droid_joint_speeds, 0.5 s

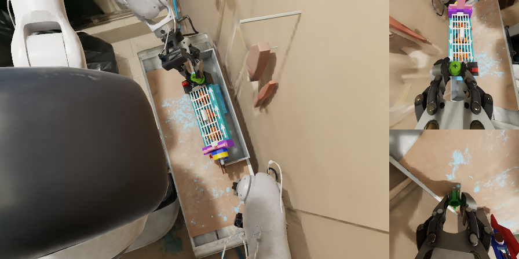R joints 18 -81 -61 -88 -158 -3 -34, 379 -121 18, 0 1 -100, -87 49 0, 28. L joints -85 -17 121 -118 70 -7 37, 298 247 224, 31 -81 -50, -87 -3 -49, 23. Camera 216 -62 1056, 5 18 -98, 97 -25 0

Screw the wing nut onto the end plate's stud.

[0.25, 0.41, 0.01, -0.41, 0.11, 0.03, 0.34, 1.00, 0.00, 0.00, 0.00, 0.00, 0.00, 0.00, 0.00, 1.00]
